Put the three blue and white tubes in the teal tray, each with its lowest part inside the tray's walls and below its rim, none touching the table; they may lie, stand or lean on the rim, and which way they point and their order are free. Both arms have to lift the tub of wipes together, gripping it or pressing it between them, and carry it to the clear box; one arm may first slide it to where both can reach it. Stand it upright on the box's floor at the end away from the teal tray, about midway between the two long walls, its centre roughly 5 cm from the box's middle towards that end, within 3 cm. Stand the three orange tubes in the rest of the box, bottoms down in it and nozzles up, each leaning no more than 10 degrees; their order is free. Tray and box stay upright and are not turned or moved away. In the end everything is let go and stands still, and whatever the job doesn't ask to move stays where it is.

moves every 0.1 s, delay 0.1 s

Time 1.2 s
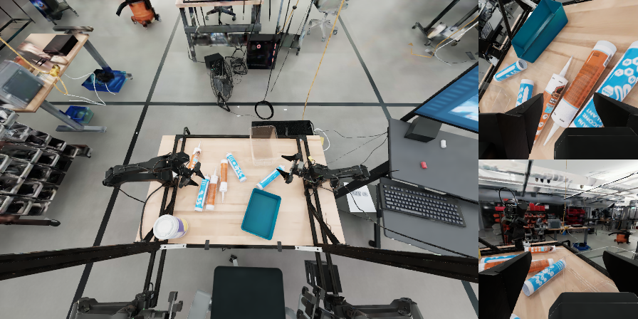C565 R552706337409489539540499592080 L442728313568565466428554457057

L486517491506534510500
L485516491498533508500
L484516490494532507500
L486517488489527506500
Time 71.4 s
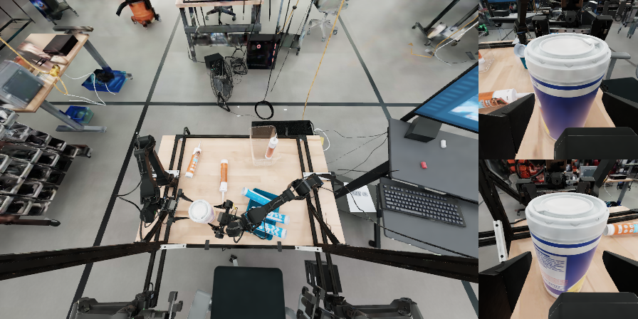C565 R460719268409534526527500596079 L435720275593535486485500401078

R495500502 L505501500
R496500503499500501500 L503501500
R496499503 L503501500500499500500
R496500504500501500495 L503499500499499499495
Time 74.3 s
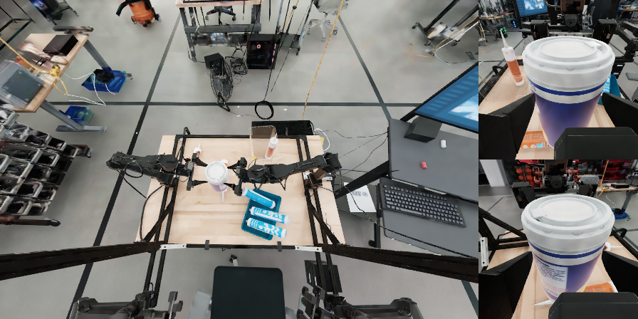C565 R481689313407533515516501599077 L461690316594534497497500400077

R525484541501495500500 L526481539501497499500
R526485541501495500500 L526481539501496499500
R526487541502495500500 L527482538501496499500
R527487541502495500500 L528483539501496499500
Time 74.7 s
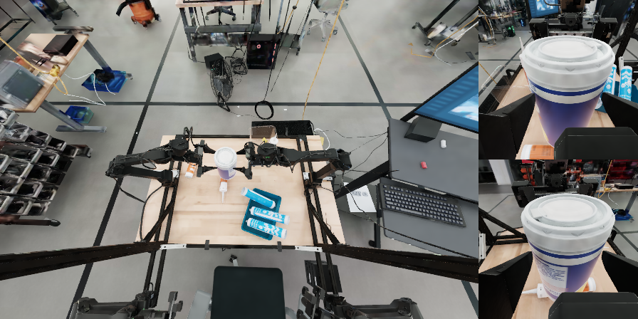C565 R492683330406533509510501600077 L472684332594535503503500400077

R527488541501495500500 L529484539501496499500
R528489541501495500500 L529484538500496499500
R528491540501494500500 L530485538500496499500
R528491540502494500500 L531486538501496498500
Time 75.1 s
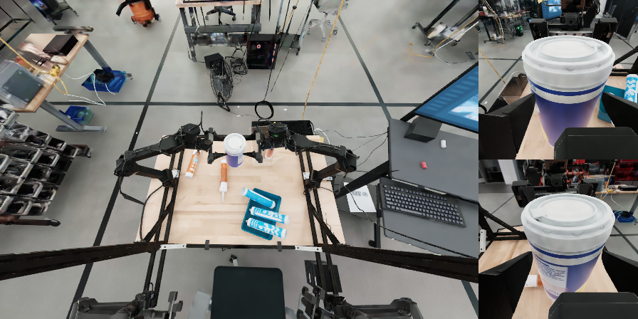C565 R503678348406533503503500600077 L483679348593535509510500400077

R529492540502494499500 L531487537501496498500
R530493538502494499500 L532487537500496499500
R531494538501494499500 L533488536500496499500
R531496538501494499500 L534490536501495499500
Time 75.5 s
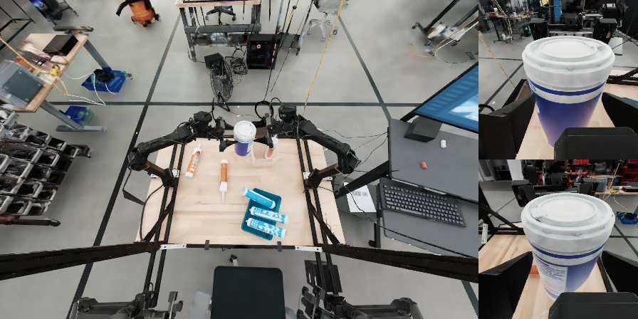C565 R517674367406534496496500600077 L497675366592535516516500401077

R532498537501494500500 L535492535501495499500
R533499535501494500500 L535492534500495499500
R534501534501493500500 L536495533500495498500
R534502533500493499500 L538497531500495498500
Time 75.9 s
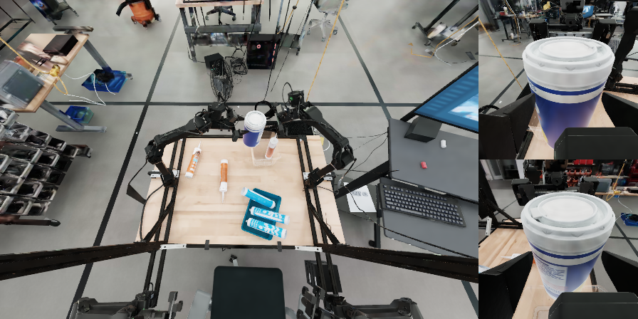C565 R531674382407534490489499599077 L511675380591535522523501403077

R531504528500494500500 L535499527501496498500
R528505522500495500500 L531500522500496499500
R518504513500496500500 L521500514500497499500
R511502507500497501500 L514498507
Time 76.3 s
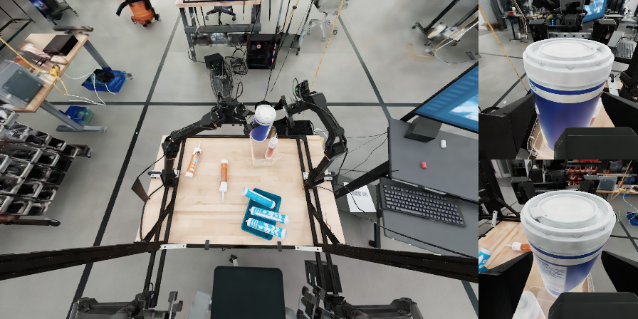C565 R542676392408535485483500599076 L522676389590535526528500404077

R503501502500498501506 L507498502
L503497501
R498498498 L500496500
R498498498 L500496499
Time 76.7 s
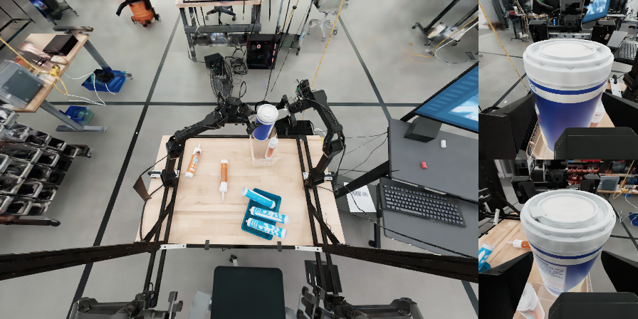C565 R544677394408535483482500598076 L525677390590535527529500404077

R498498498 L501497500
R498499498 L501497500
R498498497 L500497499
R498498497 L500497499
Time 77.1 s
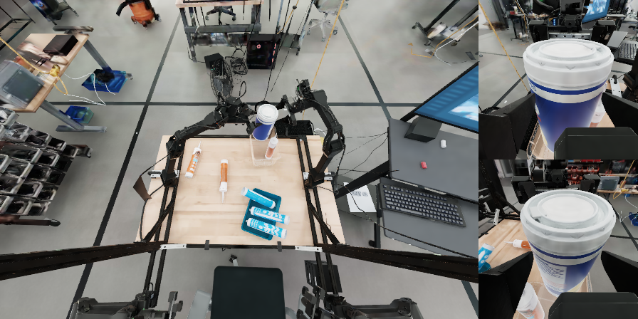C565 R544677394408535483482500598076 L525677390590535527529500404077

R499501498 L502504499
R499504498500499502500 L504510499
R500517498 L505521500
R502528499 L507529500
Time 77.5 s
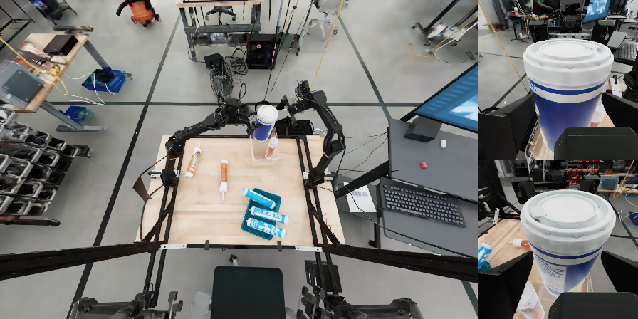C565 R545680394408534483482500598076 L525680390590534527529500404077

R501538499 L506539499
R500543499 L505544499
R498546499 L504547499
R497546498 L503546499
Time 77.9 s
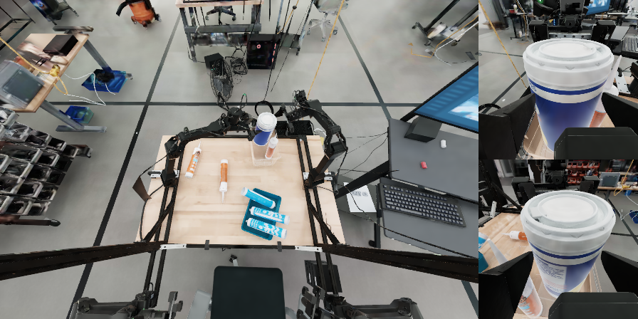C565 R546696394408534483482500598076 L526696390590534527529500404077

R497542499 L503543498
R497538499 L503538499
R497528499 L503527499
R497520498 L503519499
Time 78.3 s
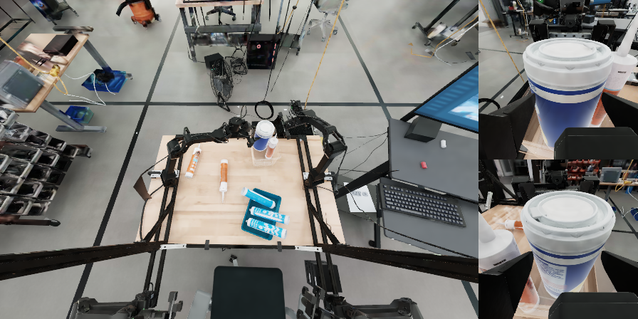C565 R546713394408535484482500598076 L527713390590535527529500404077

R498512498 L502511498
R497508497 L502508499
R497504497 L502505498
R497502497499499500500 L501505499500500500500
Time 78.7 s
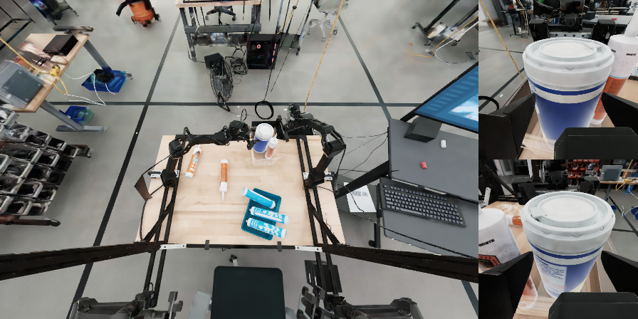C565 R546718394407534484482500598076 L527719390590535528529500404076

R501502499499499499514 L497505499499500501514
R505502501499500499505 L494504500499499501500
R504501501 L496505499
R502500502 L499502500
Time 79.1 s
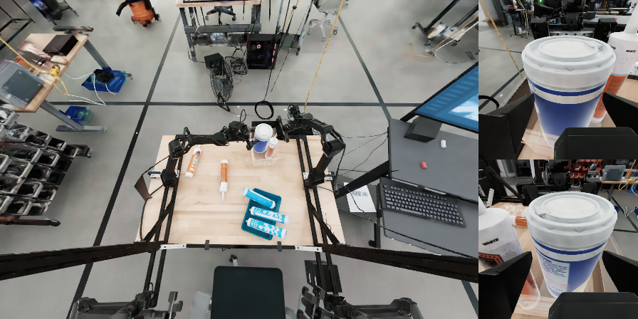C565 R546718393408534482481501598079 L526720390590535528530500404079

hold
hold
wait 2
R505499501 L494497498
R511497502 L487495496
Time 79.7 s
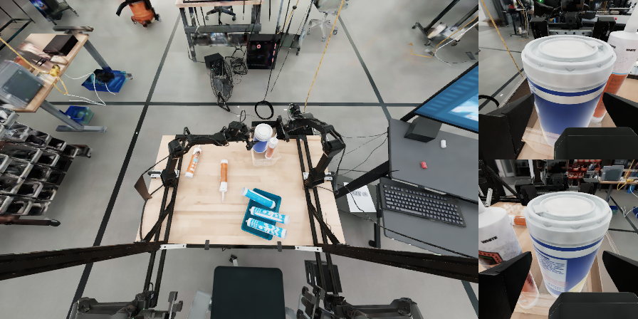C565 R547718394408534482482501598079 L525720390589535528530500405079

R520493503 L476491493500500502500
R525491504 L467488492499500503500
R529490494506503493500 L454497497491496510500
R530491484512506486500 L444509499483493516500
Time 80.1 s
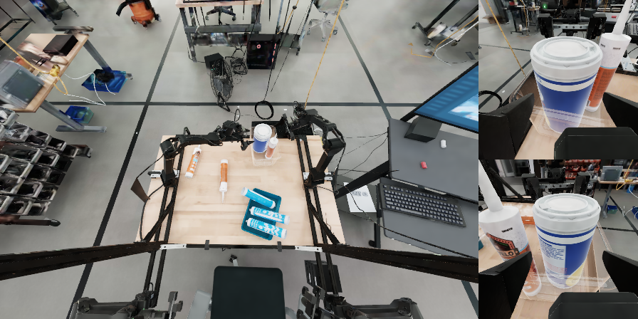C565 R555715395408535483482500598079 L515716387588539528531499405079

R531492473518512480500 L434517501478489521500
R533492466523516478500 L430522502475487523500
R533493465525520481500 L427520501475484523500
R533493466526522484500 L427520499476483523500
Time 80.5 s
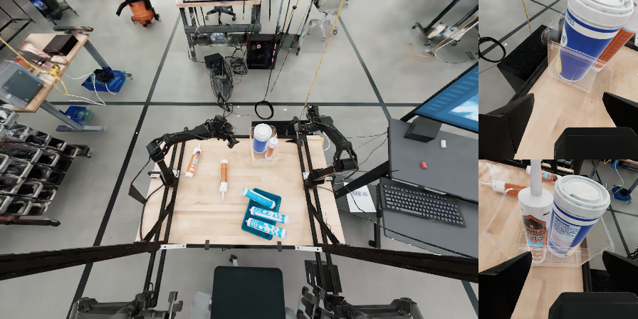C565 R568712384420560511495477597079 L488722387568570524548482414079

R529494470523522491500 L427518497477481522500
R525494475521520496500 L426517497478480522500
R516496483515513500500 L426516495478478522500
R510498489510508501500 L425515495479477522500
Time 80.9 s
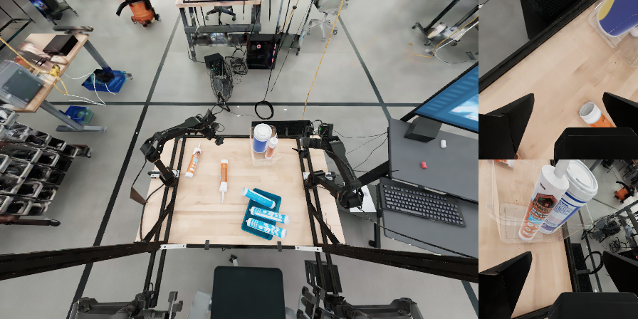C565 R579709372436559550516447583079 L458729386537592511575477438079

R505499495505504501500 L426515492479477523500
R502500499 L426515492479476523500
L439517492483480520500
L452519492486484516500
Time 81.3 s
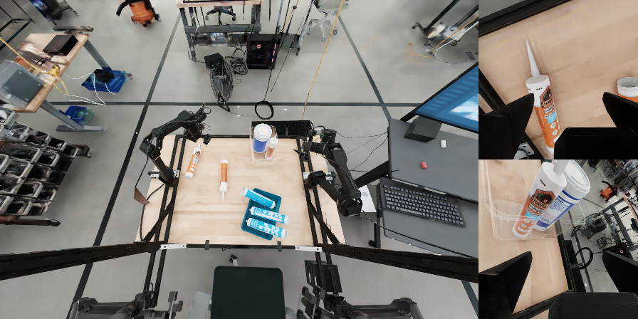C565 R581709371439555557521442579079 L429734382506599490595491470079

L474519494493492509500
L489517496497496504500
L499509499
L500503500
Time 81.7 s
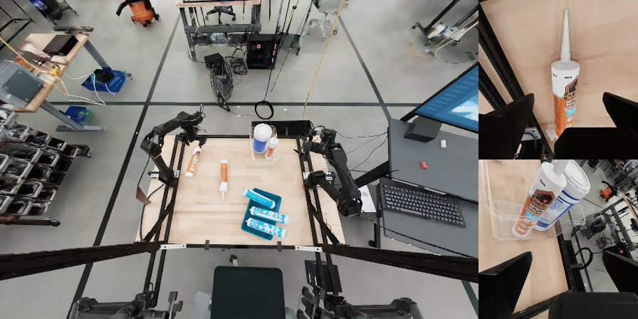C565 R581709371439555557521442579079 L420741381496598482598500481079

hold
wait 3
L499509499
L499519499
L499532498
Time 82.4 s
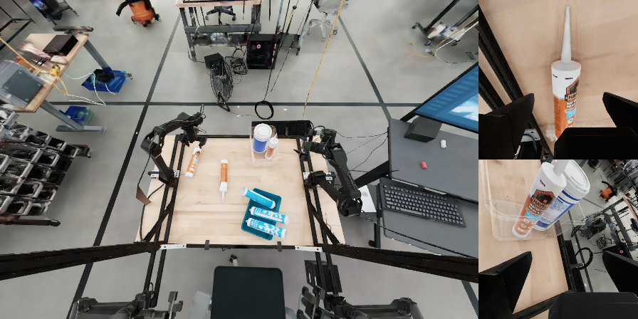C565 R581709371439555557521442579079 L419744380496598481598500482079

L500540498
L499534497
L499523499
L500510500500501500460
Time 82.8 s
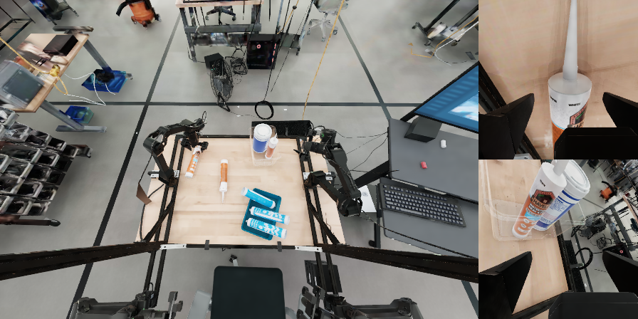C565 R581709371439555557521442579079 L419756379496598482598500482079

L500504500500501500460
L500500500500500500460
L499500500500500500460
L500500500500500500460
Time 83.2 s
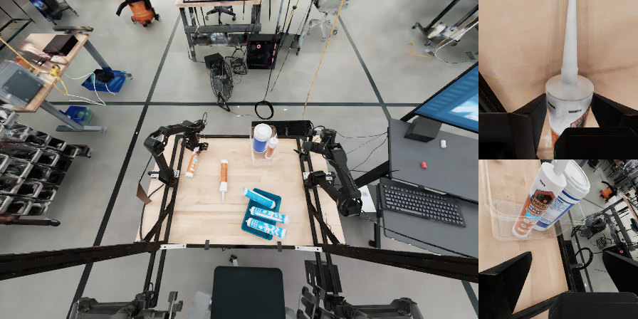C565 R581709371439555557521442579079 L419758379496598481598500481048

L500500500500500500460
L500500500500500500460
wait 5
L500493501505500499490
L501485502509500498490
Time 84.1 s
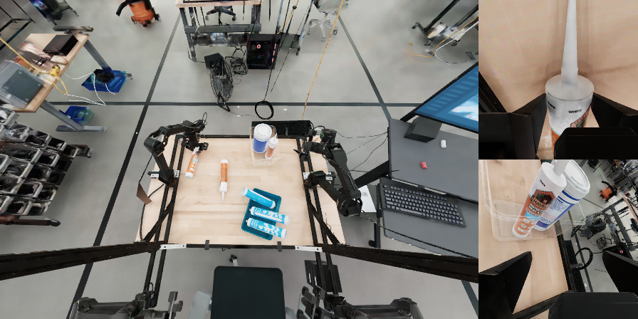C565 R581709371439555557521442579079 L419758379496598482598500481048

L502468502519500496490
L501454501527500495490
L499443493534499493490
L497439487536499493490
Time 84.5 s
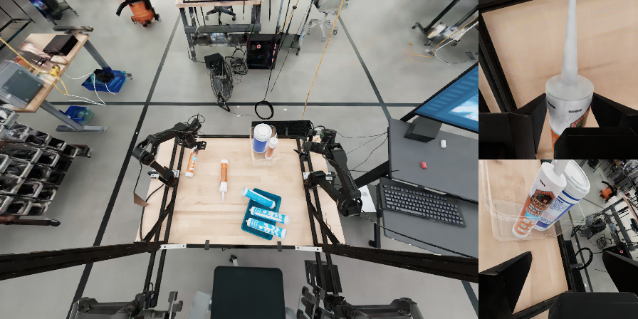C565 R581709371439555557521442579079 L420744379502599511598500481048

L496448484530499494490
L497458484523499495490
L511464488516503494490
L526466492512508492490
